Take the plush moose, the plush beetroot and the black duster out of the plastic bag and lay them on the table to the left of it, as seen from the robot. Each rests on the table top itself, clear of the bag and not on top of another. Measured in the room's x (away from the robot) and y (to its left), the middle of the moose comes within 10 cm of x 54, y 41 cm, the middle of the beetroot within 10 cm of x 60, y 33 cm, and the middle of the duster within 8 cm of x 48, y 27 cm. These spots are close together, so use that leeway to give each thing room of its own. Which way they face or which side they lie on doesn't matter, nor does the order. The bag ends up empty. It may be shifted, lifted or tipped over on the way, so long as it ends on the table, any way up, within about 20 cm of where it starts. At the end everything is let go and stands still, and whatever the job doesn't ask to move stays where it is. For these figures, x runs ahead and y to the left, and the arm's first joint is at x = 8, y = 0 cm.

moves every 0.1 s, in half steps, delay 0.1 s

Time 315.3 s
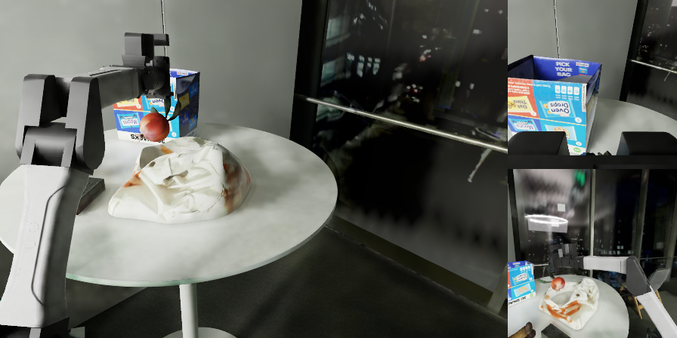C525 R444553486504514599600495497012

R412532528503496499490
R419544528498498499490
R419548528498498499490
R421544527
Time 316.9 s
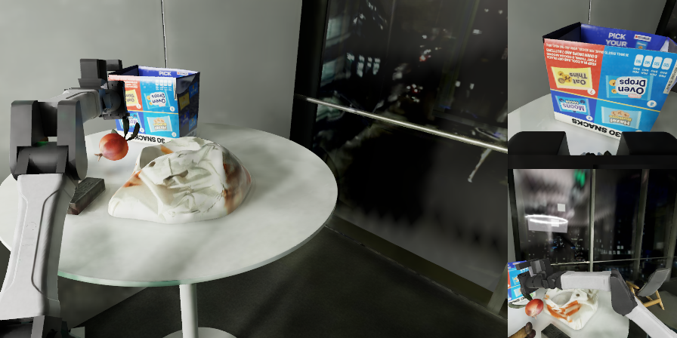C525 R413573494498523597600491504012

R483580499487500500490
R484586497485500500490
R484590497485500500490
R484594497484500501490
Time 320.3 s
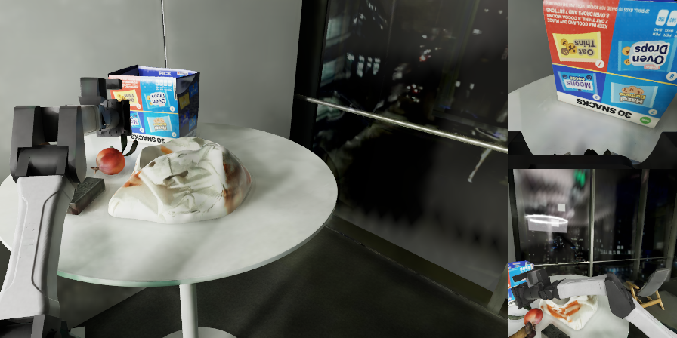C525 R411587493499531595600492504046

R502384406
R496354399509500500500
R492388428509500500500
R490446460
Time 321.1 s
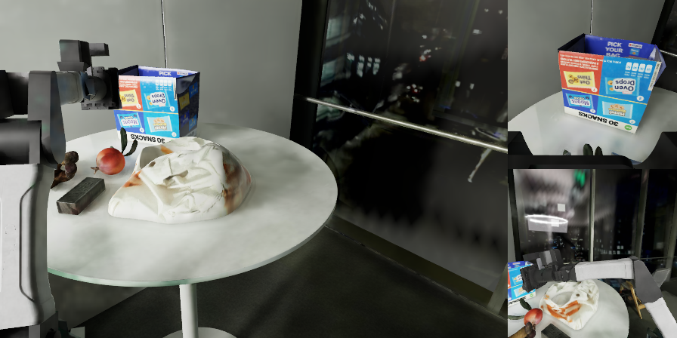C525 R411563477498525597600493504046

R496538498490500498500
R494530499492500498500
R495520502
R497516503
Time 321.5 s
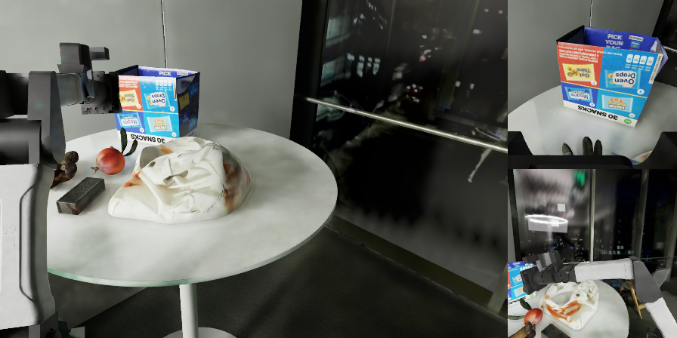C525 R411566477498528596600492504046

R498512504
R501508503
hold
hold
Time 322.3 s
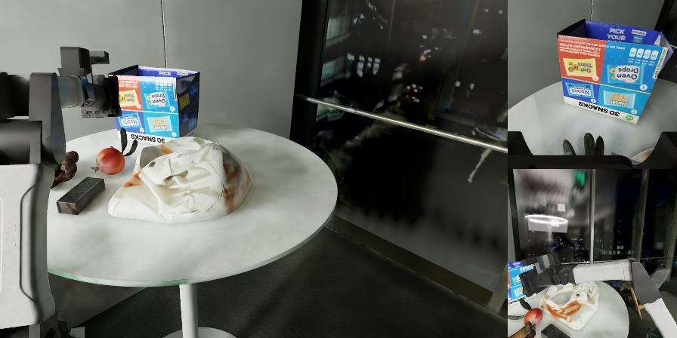C525 R411568477498530596600492504046

R500494500
R500494500
R500494500
R500494500
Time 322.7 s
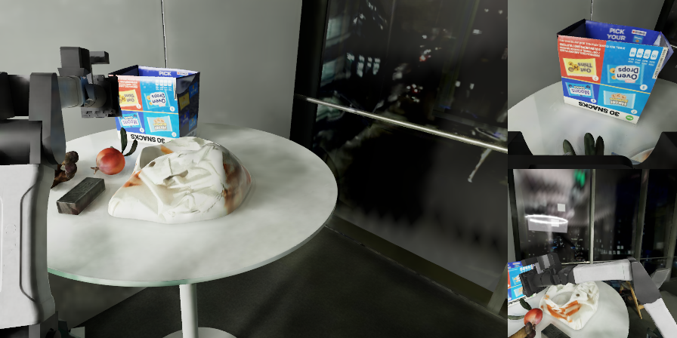C525 R411568477498530596600492504046

R500494500
R500494500
R502494501
R500494500
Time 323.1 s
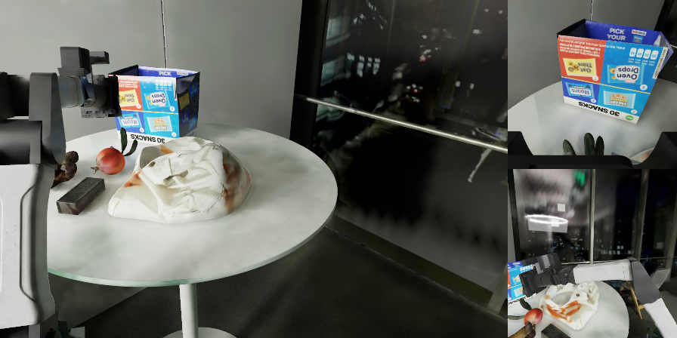C525 R411568477498530596600492504046

R500494500
R500494500
R500494500
R500496500
R500494500
R500496500
done
